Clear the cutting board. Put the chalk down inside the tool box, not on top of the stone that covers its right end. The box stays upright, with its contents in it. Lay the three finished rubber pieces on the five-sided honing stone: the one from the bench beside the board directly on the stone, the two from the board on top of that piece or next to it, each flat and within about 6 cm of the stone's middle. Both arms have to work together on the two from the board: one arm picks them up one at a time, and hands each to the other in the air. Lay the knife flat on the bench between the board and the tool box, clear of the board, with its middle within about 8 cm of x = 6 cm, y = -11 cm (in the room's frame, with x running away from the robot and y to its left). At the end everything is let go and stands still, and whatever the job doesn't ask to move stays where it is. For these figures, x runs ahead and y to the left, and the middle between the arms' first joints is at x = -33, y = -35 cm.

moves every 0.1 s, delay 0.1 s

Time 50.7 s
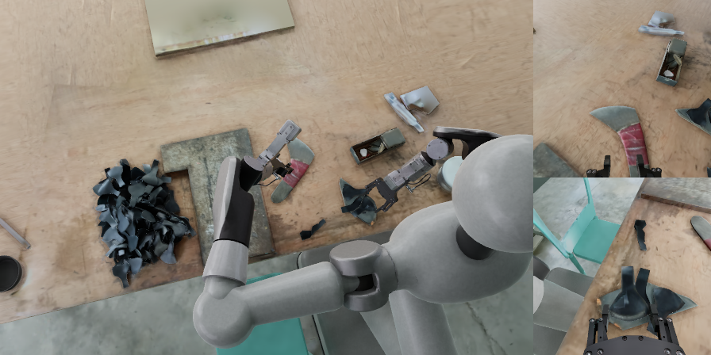C573 R580830333438566457444500583057e698773350 L512811363540581543574500433037e477737259

R500504499500501500490
R500508499
R500514499
R500518500
R500513499
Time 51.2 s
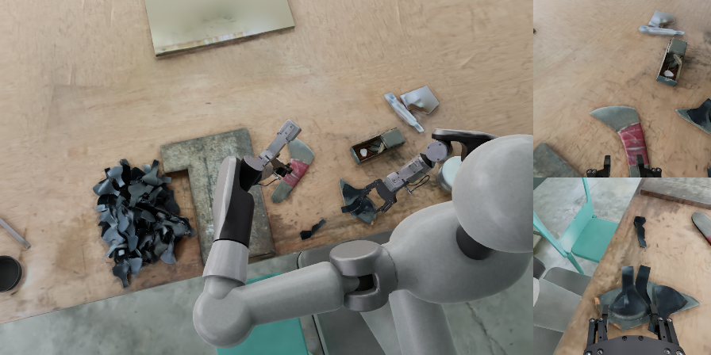C573 R580833333437566458445500583057e698774349 L512811363540581543574500433037e477737259

R500507499
R499503500500500500514
R499502499500500500509
R500501499500500500507
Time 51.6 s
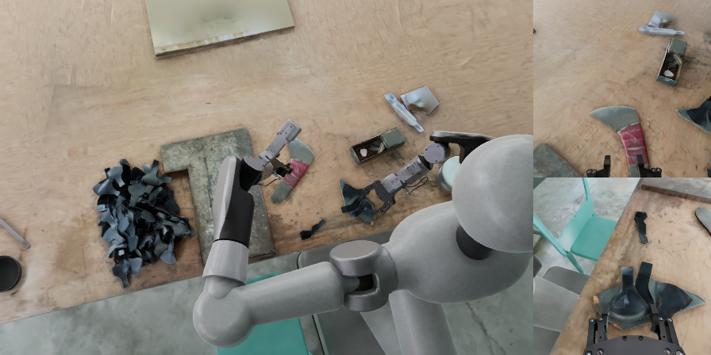C573 R580836333437566458445500583061e698775349 L512811363540581543574500433037e477737259

hold
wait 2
R501497501
R503493502
R508482506
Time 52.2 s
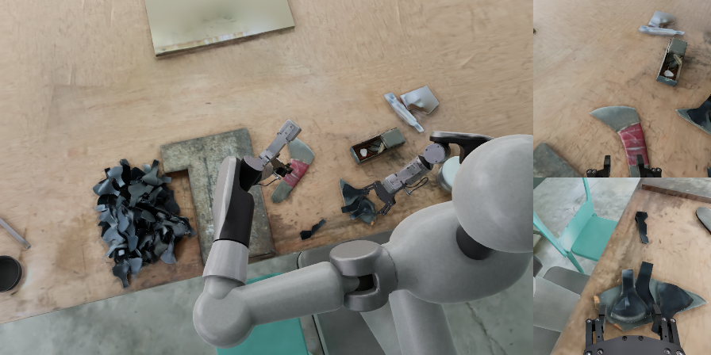C573 R580836333437566458445501583065e698774349 L512811363540581543574500433037e477737259

R511474509
R514469512
R516466513
R513473512
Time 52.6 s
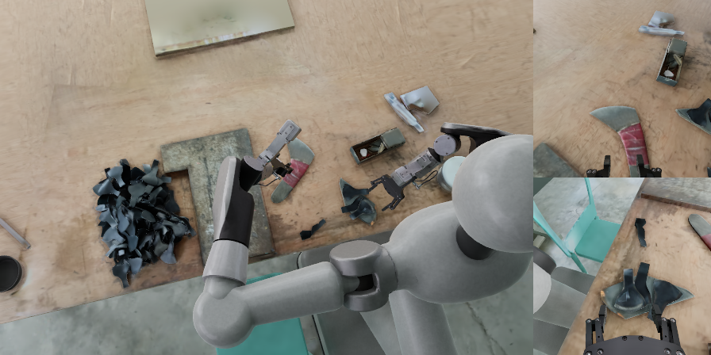C573 R585825336437565457444501583065e703769348 L512811363540581543574500433037e477737259

R509481509
R504491504
R501496502
hold
